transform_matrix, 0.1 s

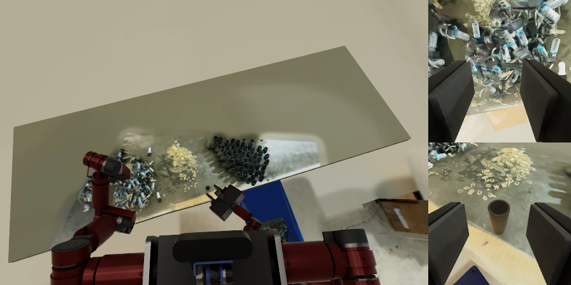R 316 -10 73, 62 61 -50, 70 -71 1, 46. L 379 426 160, 1 -1 -100, 0 -100 1, 36. Camera 30 -2 1269, 42 -2 -91, -6 -100 0
right matrix: 0.350 0.705 0.617 0.316 0.357 -0.709 0.608 -0.010 0.866 0.008 -0.500 0.073; gripper: 0.046
left matrix: 1.000 0.002 0.008 0.379 0.002 -1.000 -0.010 0.426 0.008 0.010 -1.000 0.160; gripper: 0.036

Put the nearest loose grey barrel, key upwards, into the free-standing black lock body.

right matrix: 0.356 0.703 0.616 0.303 0.352 -0.712 0.608 -0.024 0.865 0.001 -0.501 0.087
